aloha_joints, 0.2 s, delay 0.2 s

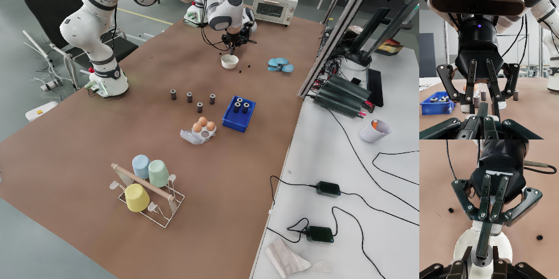R joints 13 42 38 -99 1 151 -61, 470 52 135, -8 49 -87, 98 17 1, 31. L joints -69 57 47 -121 -139 66 147, 471 66 155, -4 -100 7, -100 4 -4, 0. Camera 832 -1083 769, -21 54 -82, 89 45 6
[-1.201, 0.987, 0.823, -2.111, -2.421, 1.160, 2.569, 0.00, 0.221, 0.735, 0.661, -1.729, 0.019, 2.633, -1.068, 0.35]

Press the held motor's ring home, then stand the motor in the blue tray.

[-1.330, 0.876, 0.950, -2.216, -2.329, 1.273, 2.494, 0.01, 0.212, 0.737, 0.671, -1.736, 0.025, 2.632, -1.075, 0.00]
